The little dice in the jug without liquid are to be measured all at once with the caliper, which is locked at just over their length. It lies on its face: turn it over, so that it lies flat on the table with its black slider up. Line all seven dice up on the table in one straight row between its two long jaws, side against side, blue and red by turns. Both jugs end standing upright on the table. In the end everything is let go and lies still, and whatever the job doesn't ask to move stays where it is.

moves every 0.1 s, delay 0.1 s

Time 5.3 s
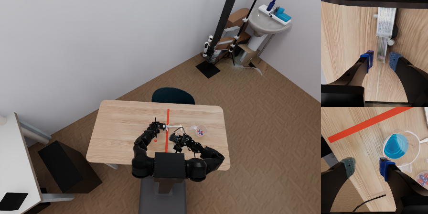C562 R529801325481598510544499590043e585755290 L491833375508590543503543410030e467759314

L502502502
L501499502
hold
hold
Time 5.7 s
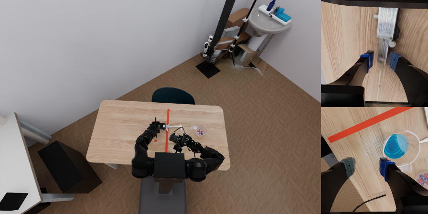C562 R529801325481598510544499590043e585755290 L491833376507590543502543410030e469758315

L502500499500501500470
L502501499500501500470
L501501499500500500484
L502500499500500500484
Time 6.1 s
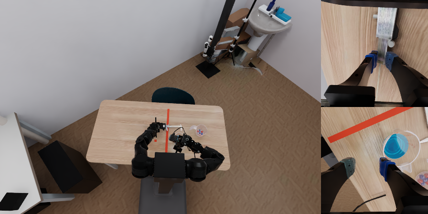C562 R529801325481598510544499590043e585755290 L491833376507590543502543410016e469758315

L501500500500500500484
hold
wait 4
L487497497
L474493495500501500490
